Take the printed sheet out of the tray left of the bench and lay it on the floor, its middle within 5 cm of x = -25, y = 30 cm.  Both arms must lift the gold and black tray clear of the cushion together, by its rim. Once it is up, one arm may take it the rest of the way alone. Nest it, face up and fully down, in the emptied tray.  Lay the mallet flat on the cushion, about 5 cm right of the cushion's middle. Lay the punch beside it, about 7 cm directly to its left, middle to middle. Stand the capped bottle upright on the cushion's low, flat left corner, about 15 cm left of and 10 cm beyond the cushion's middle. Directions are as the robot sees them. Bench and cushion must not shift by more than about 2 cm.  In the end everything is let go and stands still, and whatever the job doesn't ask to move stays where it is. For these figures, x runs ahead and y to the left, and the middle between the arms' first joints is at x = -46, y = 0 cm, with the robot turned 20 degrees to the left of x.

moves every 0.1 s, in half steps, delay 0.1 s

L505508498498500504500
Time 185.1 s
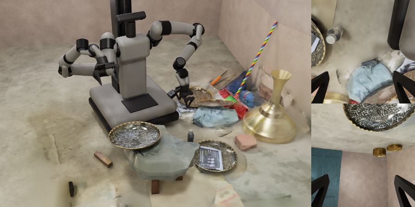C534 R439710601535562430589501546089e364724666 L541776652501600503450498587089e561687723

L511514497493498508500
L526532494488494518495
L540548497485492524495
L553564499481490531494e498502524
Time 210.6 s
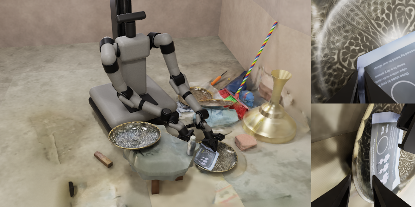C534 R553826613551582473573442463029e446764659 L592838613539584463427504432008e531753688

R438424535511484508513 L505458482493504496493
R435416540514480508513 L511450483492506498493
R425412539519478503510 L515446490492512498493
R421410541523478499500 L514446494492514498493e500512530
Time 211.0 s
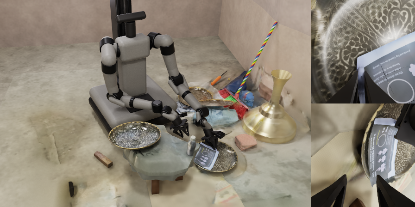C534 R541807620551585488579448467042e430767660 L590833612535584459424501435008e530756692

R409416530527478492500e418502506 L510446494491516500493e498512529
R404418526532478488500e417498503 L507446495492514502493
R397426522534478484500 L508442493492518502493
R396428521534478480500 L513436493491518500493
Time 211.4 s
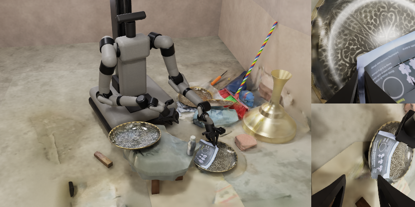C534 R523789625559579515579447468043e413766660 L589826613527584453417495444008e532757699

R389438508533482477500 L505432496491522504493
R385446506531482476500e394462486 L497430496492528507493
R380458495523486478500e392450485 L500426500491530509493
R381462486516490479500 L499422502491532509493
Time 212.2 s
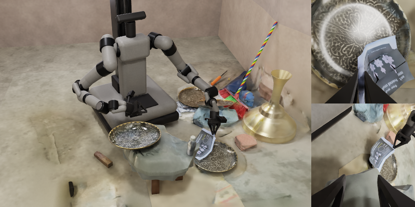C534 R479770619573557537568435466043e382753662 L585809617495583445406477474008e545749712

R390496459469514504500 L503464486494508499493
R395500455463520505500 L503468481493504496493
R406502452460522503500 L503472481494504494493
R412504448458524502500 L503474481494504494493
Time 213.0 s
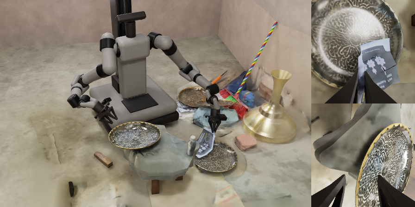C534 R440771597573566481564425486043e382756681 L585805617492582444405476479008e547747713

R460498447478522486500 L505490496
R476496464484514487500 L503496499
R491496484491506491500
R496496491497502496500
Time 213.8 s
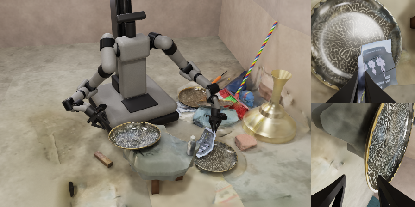C534 R432771588574555462556418489043e393763681 L585804616493581442405477480008e548746714

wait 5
L488494505500504504493
L478488511501508507493
L448472524500518513493
L428462536499526520493
L415456548499530522493
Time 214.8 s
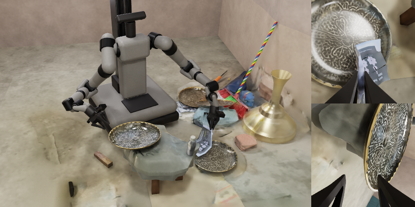C534 R432771588574555462556418489043e393763681 L577798619481579442405470491008e549744719

L410458554501532523493
L403468557502530522493
L404480560503526520493
L403498562505522516493
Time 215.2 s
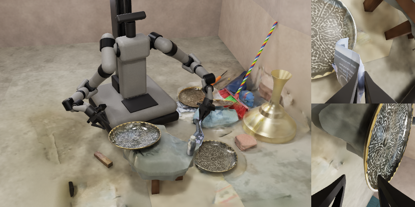C534 R432771588574555462556418489043e393763681 L562790627462576447409460507008e551741728

L402510563506520514493
L408518562506516514493
L413522560506514514493
L438538548504508509493
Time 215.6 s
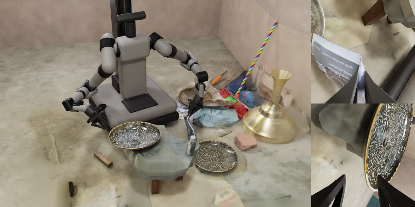C534 R432771588574555462556418489043e393763681 L543792639449573454414452518008e548741738

L460548537503504506493
L493564526501498503493e489502521
L517574518501494498493
L538586523504488493493
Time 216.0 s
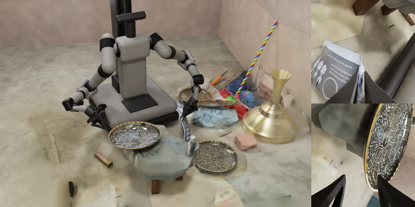C534 R432771588574555462556418489043e393763681 L539800643447571454416449518008e545743743

L544586519501486489493
L551582516499486488493
L552582517499486490493
L554576518499488488493
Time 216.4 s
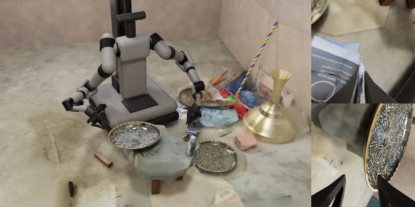C534 R432771588574555462556418489043e393763681 L549817647457575450411456511008e543745744

L552570517501490489493
L551562516502490488493
L552558517502490488493
L549556519505490487493
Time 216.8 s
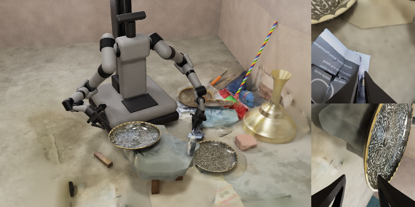C534 R432771588574555462556418489043e393763681 L560829648467577445407464506008e541748742

L550558525508490486493
L546552529511492488493
L538550539514492491493
L523544542514494494493
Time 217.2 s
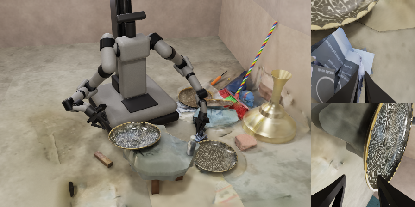C534 R432771588574555462556418489043e393763681 L566832646472577443405469504008e540749739

L509538541513494498493
L504536539513496498493
L502534538512496499493
L501534537512496499493
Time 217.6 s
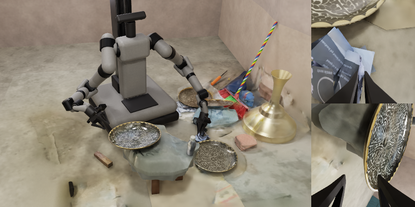C534 R432771588574555462556418489043e393763681 L568833647474578443404471503008e540749738

L501534537512496499493
L501534537512496499493
L501534537512496499493
L501534537512496499493
L501534537512496499493
L501534537512496499493
L501534537512496499493
L501534537512496499493
L500500500500500500493
hold
L498504504
L496508507
L495508509
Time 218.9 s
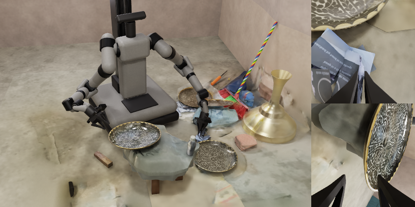C534 R432771588574555462556418489043e393763681 L569832646475578442404471503008e540749738

L495510509
L495510509
L495510509
L495510509
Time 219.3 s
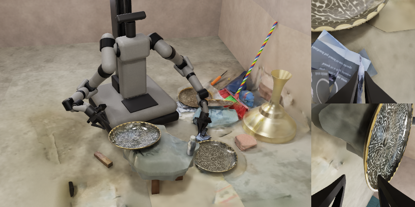C534 R432771588574555462556418489043e393763681 L569832646475578442404472503008e540749738

L495510509
L496508507
L496508507
L496506507
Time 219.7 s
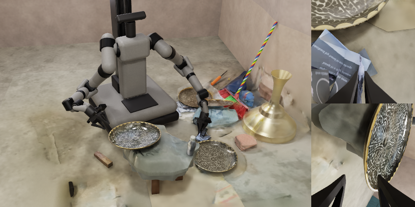C534 R432771588574555462556418489043e393763681 L569833646475578443404472503008e540750738

L497506505
L497504505
L497504505
L497504505
L497498505
L498492504
L499476502
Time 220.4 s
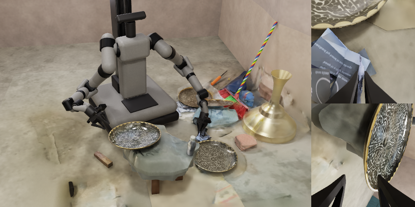C534 R432771588574555462556418489043e393763681 L568833647475578443404471503008e540749739

L500460500
L498440495500504504493
L500424487501506507493
L495406475499512511493
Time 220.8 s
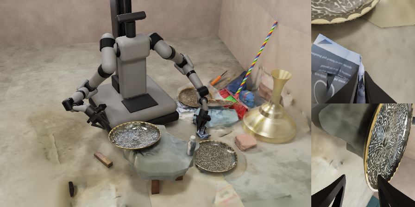C534 R432771588574555462556418489043e393763681 L567827650471580447406467501008e542746741

L489392465498516512493
L481390463497518514493
L476388460497520514493
L457396461499524515493
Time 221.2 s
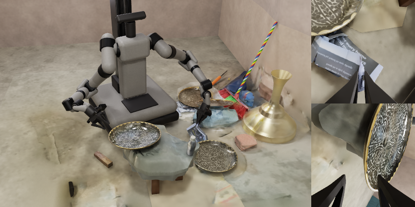C534 R432771588574555462556418489043e393763681 L563813648459578452410457508008e548740741

L447400463499526515493
L437410461497526514493
L433420464497524514493
L428436466496520512493
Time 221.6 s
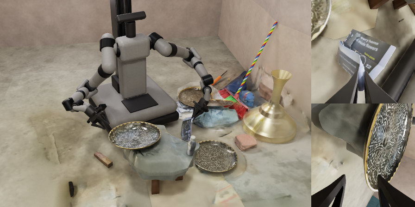C534 R432771588574555462556418489043e393763681 L551798643443573463418446519008e553734736

L428448466494516511493
L420466466493510510493
L416478466493508508493
L414484465492506507493
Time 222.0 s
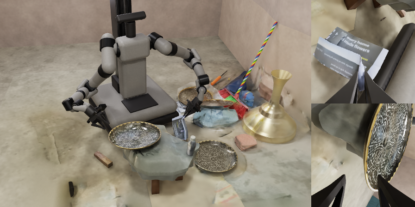C534 R432771588574555462556418489043e393763681 L539795641436570468423440524008e553735733

L416484466492506507493
L428482468491504504493
L434484471491504504493
L455482474492504502493e499504486
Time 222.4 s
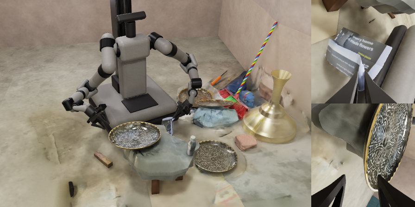C534 R432771588574555462556418489043e393763681 L524796638432567469427437526008e549742731

L467484480494504503493e507494488
L491478479491502500493
L509478480491500495493
L507480483493500496493
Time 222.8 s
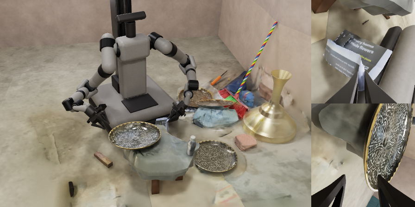C534 R432771588574555462556418489043e393763681 L517796637430565470429435527008e548743730

L505478482492500498493
L504478484492500498493
L504478484492502498493
L502484488495502497493
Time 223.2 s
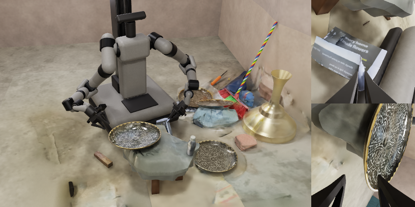C534 R432771588574555462556418489043e393763681 L518796636430565469428436527008e549743729

L501490494
L498496499
hold
hold
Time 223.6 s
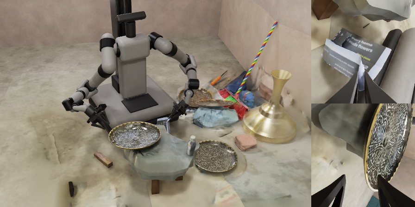C534 R432771588574555462556418489043e393763681 L518794635431565469428437529008e549743729

hold
hold
hold
hold
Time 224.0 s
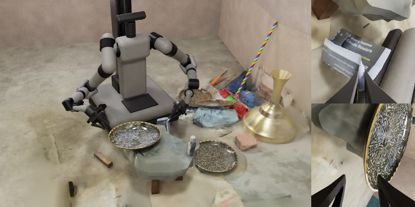C534 R432771588574555462556418489043e393763681 L518794635431565469428437529008e549743729

hold
hold
hold
hold
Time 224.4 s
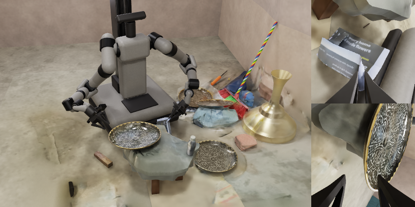C534 R432771588574555462556418489043e393763681 L518794635431565469428437529008e549743729

hold
hold
hold
hold
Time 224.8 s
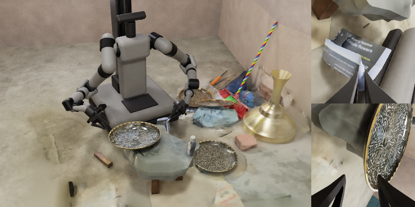C534 R432771588574555462556418489043e393763681 L518794635431565469428437529008e549743729

hold
hold
hold
hold
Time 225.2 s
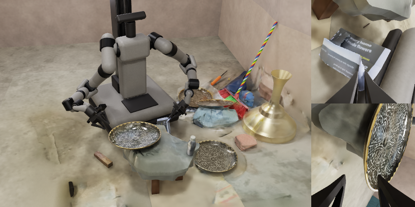C534 R432771588574555462556418489043e393763681 L518794635431565469428437529008e549743729

hold
hold
hold
hold
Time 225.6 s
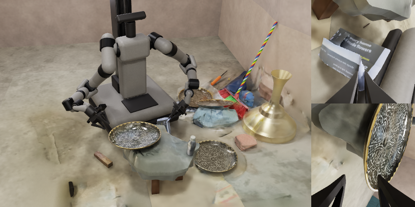C534 R432771588574555462556418489043e393763681 L518794635431565469428437529008e549743729

hold
hold
hold
hold
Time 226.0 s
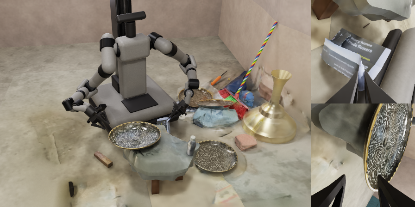C534 R432771588574555462556418489043e393763681 L518794635431565469428437529008e549743729

hold
hold
hold
hold
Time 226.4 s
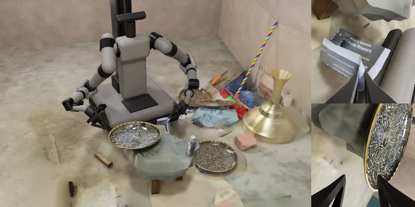C534 R432771588574555462556418489043e393763681 L518794635431565469428437529008e549743729

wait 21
L511498501493498501493
L520496504487496500493
L541496513474492497493
L549494519464492499493
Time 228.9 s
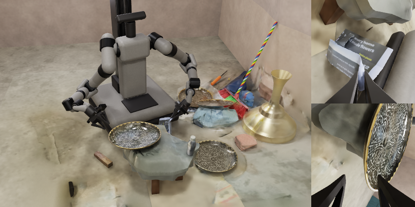C534 R432771588574555462556418489043e393763681 L522792634433563461426441532008e549742733

L551502527461490497493
L543506530461490497493e465496579
L531508523460490499493e452510567
L527510517459488496493
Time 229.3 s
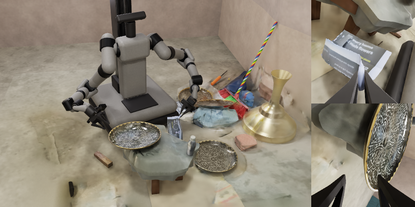C534 R432771588574555462556418489043e393763681 L535789636441548436420459543008e542742749

L528510511458484493493
L529508509458484493493
L530504507460484494493
L531504505461484493493
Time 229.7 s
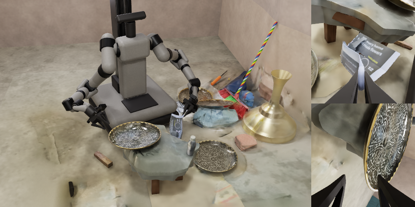C534 R432771588574555462556418489043e393763681 L542789637452529417413478543008e531747755

L518504505471490496493
L511508506480494499493
L505504503489498499493
L501504503
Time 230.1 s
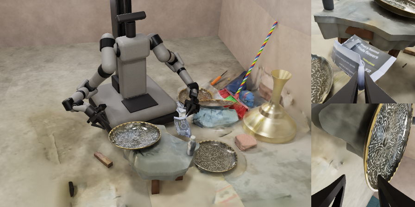C534 R432771588574555462556418489043e393763681 L545790637457517411410486541008e525751756

hold
hold
hold
hold
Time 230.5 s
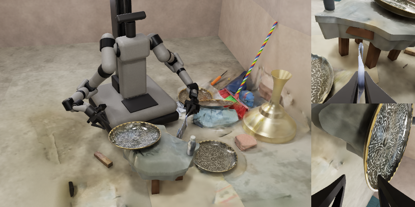C534 R432771588574555462556418489043e393763681 L545790637457516411410486541008e525751756

hold
hold
hold
hold
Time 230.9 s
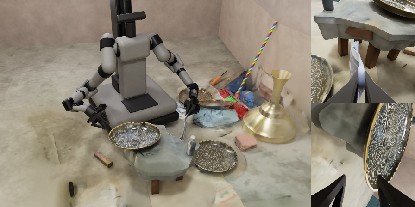C534 R432771588574555462556418489043e393763681 L545790637457516411410486541008e524752756

hold
hold
hold
hold
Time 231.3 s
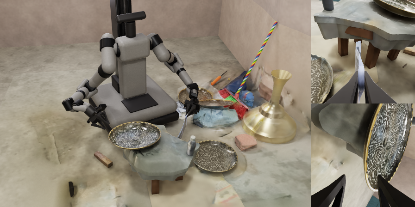C534 R432771588574555462556418489043e393763681 L545790637457516411410486541008e524752756

hold
hold
hold
hold
